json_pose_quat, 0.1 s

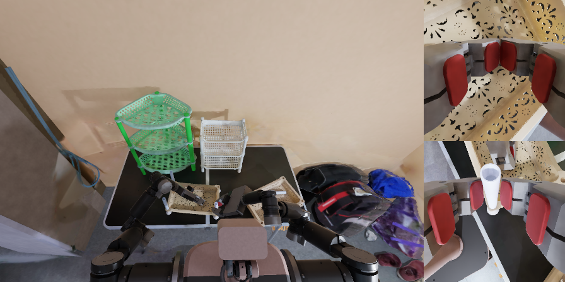R 369 39 142, 24 47 -85, 88 -47 -1, 27. L 465 127 13, 9 -51 -86, -67 -67 33, 8. Camera -77 74 1200, 67 -1 -75, -2 -100 0
{"right": {"position": [0.369, 0.039, 0.142], "rotation": [0.146, -0.824, -0.495, -0.234], "gripper": 0.027}, "left": {"position": [0.465, 0.127, 0.013], "rotation": [0.231, 0.903, -0.336, 0.134], "gripper": 0.008}}

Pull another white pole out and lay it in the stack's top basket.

{"right": {"position": [0.369, 0.041, 0.142], "rotation": [0.145, -0.825, -0.495, -0.233], "gripper": 0.017}, "left": {"position": [0.464, 0.127, 0.013]}}
